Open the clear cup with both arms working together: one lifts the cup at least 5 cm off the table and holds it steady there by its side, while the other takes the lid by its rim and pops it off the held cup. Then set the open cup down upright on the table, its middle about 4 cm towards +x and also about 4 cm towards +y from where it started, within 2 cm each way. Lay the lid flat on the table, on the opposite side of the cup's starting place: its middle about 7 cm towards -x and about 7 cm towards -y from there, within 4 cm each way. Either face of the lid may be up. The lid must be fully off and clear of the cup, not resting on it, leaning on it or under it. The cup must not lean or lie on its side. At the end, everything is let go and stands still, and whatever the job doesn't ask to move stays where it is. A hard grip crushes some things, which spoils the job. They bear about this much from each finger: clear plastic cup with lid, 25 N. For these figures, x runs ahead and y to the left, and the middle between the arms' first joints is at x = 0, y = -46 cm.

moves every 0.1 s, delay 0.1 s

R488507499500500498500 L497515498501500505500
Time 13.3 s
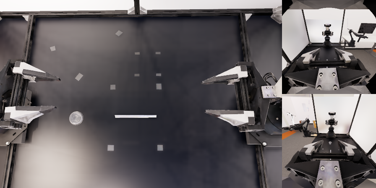C574 R536619287400499497497500600061 L454616287600498498498497400060

R475514499500500496500 L493530496501500510500
R466518498500500495500 L491538494501501511500
R462514497500499497500 L491538494500501511500
R461512496500499498500 L491538495500501510500
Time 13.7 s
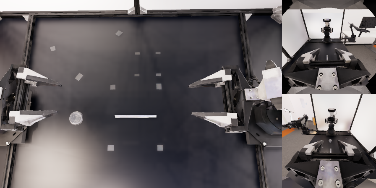C574 R528626286400506497497500600061 L452626286600509498498499400060

R474504497 L494525497500500506500
R474503498500500501500 L494526496500501506500
R468506497500500500500 L493530496500501507500
R462510497500499499500 L491538495500502509500
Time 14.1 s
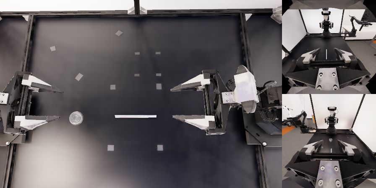C574 R516633286401511497497501600061 L449638284598519496497498400060

R474503497 L494528497500501507500
R474504498500500501500 L494527496501501507500
R469507498500500500500 L493531496501502508500
R463510498500500499500 L492537495501502509500
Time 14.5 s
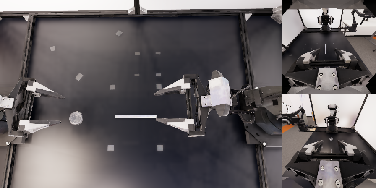C574 R508638285401514496496501600061 L446646283596526495495498400060

R474502497 L494526497501502506500
R473503497501500501500 L495522497501501506500
R469507496501499500500 L495523497501502507500
R463510496500499500500 L493528497501502509500
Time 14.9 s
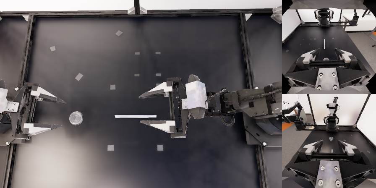C574 R498644284402518496496501600061 L444656282594534493494498400060

R474502497 L495520498501501507500
R474502498500500501500 L498509499501501503500
R470506498500500500500 L500503499
R464510497500500499500 L500502500
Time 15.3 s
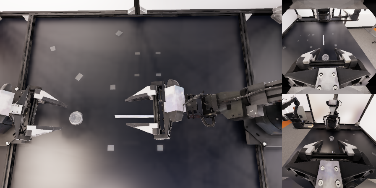C574 R487651284403522496496501600061 L443661281591540492492498400060

R474502497 L500502501
R474503497500500501500
R469505497500500501500 L500502501
R464510496500499500500
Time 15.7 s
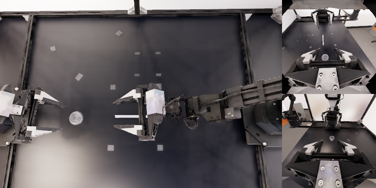C574 R479657283403525496496501600061 L443661281591540491491498400060

R474502497
R474502498500499501500
R470504498500500500500
R465509498500500500500
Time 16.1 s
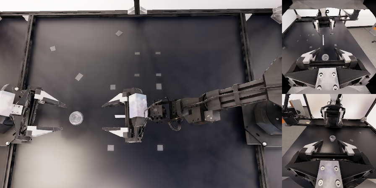C574 R468665282405530495495501600061 L443662281591540492492498400060

R475501498
R476502498500500501500
R474504497500499501500
R472505496500499501500
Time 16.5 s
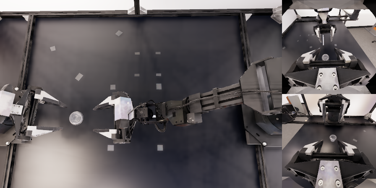C574 R460673282406533495495501600061 L443662281591540492492498400060

R475502498500500501500
R480499498
R484495498500500504500
R487493498501499504500
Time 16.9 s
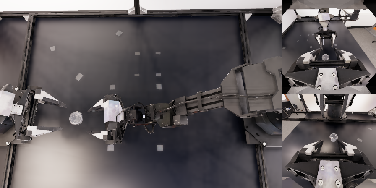C574 R455681282407536495496502600061 L443662281591540492492498400060

R489490498501499504500
R489487498500500505500
R489486498500500505500
R490486498500500505500
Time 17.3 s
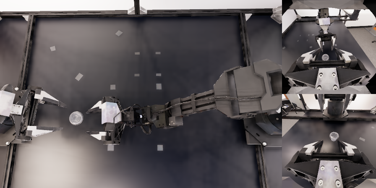C574 R453684282407536495496502600061 L443662281591540492492498400060

R490486498501499505500
R490484498500499505500
R491481498501499505500
R492479498500500505500
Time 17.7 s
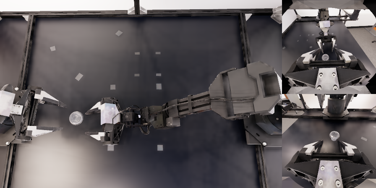C574 R452686281407536495495501600061 L443662281591540492492498400060

R493478499500500505500
R493478499500500505500
R494478499500500505500
R493478499500500505500
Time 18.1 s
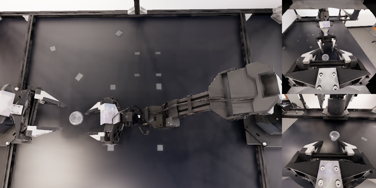C574 R452686281407536495495502600061 L443662281591540492492498400060

R495480498500500504500
R495482498500500504500
R497486499
R498492500
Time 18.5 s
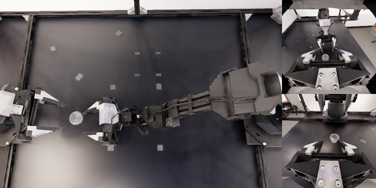C574 R451682281406533495495502600061 L443662281591540492492498400060

R499496501
hold
hold
hold
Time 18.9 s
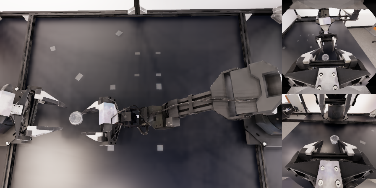C574 R450681281405532495495502600061 L443662281591540492492498400060

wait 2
R498503506
R498510512
R494517515500502499500
R492524515500503498500
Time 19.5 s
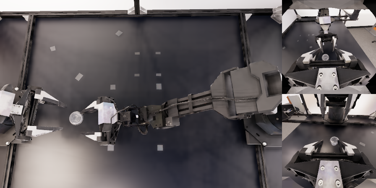C574 R449680281405530494494501600061 L443662281591540492492498400060

R495526512500502497500
R495524508
R496523506
R496523507499502497500
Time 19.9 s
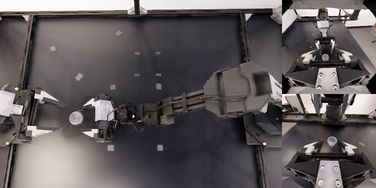C574 R446684284405530496496500600061 L443662281591540492492498400060

R497523506499502497500
R499521505499502497500
R499520504500502497500
R497519504
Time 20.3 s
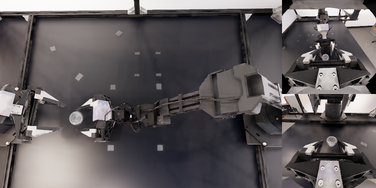C574 R444686285405530497497501600061 L443662281591540492492498400060

R498520503500501497500
R500518502
R502517503
R502516503
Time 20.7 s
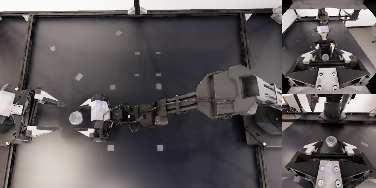C574 R443687285405530498498501600061 L443662281591540492492498400060

R503515502
R502511502
R501506502
R501504502
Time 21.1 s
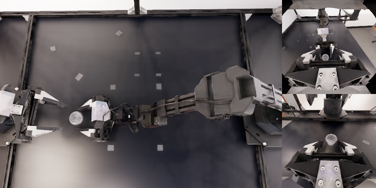C574 R443690285405532498498501600061 L443662281591540492492498400060

R500501502
hold
hold
hold
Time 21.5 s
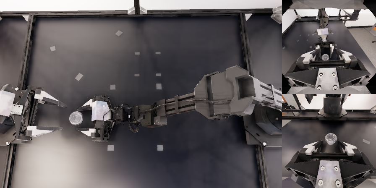C574 R443691285405533498498501600061 L443662281591540492492498400060

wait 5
R501500502500500500493
R500499503500500500493
R501500502500500500486
R500499502500500500486
R501500499500500500486
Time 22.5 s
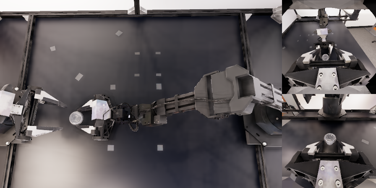C574 R443691287405533498498501600043 L443662281591540492492498400060

R501499499499500500486
R500499499499500500486
R500499499500500500490
R501499500500500500492
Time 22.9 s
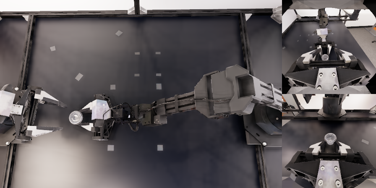C574 R443691286405533498498501600032 L443662281591540492492498400060

R500499499500500500493
R500499499500500500493
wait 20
R501493500
R502485501
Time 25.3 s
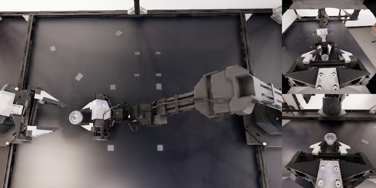C574 R443691287406533498499501600032 L443662281591540492492498400060

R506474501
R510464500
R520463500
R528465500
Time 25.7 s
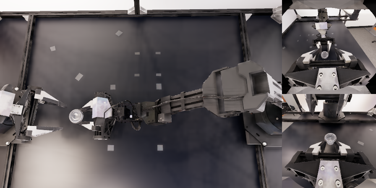C574 R447681287406533498499501600030 L443662281591540492492498400060

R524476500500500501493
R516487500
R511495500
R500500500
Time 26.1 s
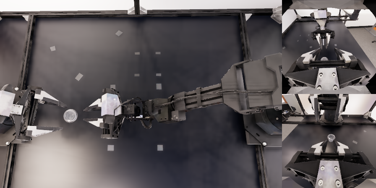C574 R454676287406533498499501600024 L443662281591541492492498400060

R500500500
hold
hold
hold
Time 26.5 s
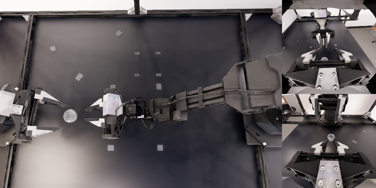C574 R454675287405532498499501600024 L443662281591541492492498400060

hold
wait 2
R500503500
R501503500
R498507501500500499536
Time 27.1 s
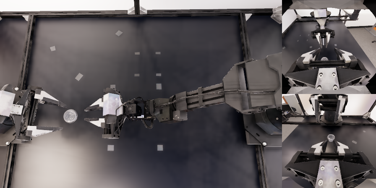C574 R454675287405532498499501600024 L443662281591541492492498400060

R495511500500500499536
R490518501500500499523
R484519502500500500505
R480520503
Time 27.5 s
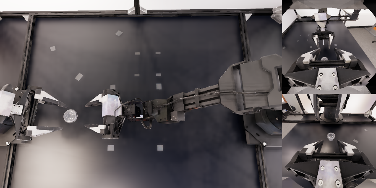C574 R453679287406533498498501600059 L443662281591541492492498400060

R479520503
R477517503
R479516505
R482511504
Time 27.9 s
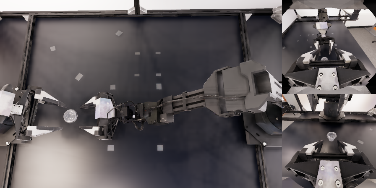C574 R447686286406533498498500600059 L443662281591541492492498400060

R484506504
R486506504
R488504504
R489504504499502501500
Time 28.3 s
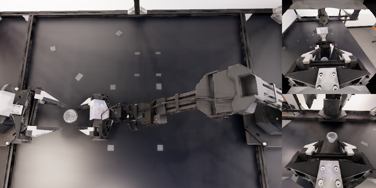C574 R442689286406533498498500600059 L443662281591541492492498400060

R491501504
R491501503
R490501503
R490502501
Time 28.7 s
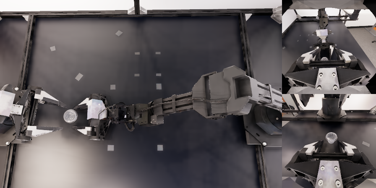C574 R440691287406533499499501600059 L443662281591541492492498400060

R492500502
R495499502
R496499503
R496498502
